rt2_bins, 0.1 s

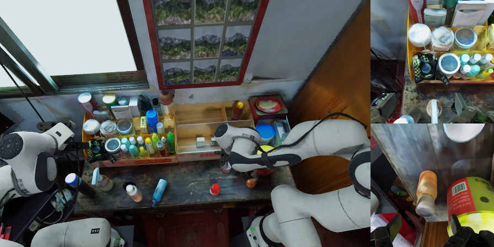R 272 -353 151, -20 -52 -83, 96 -25 -8, 77. L 343 442 387, 45 -1 -89, 1 -100 1, 88. Camera -93 -8 1179, 55 -2 -83, -7 -100 -2

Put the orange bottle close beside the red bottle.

0 128 127 126 128 128 128 32 128 128 128 128 128 128 0
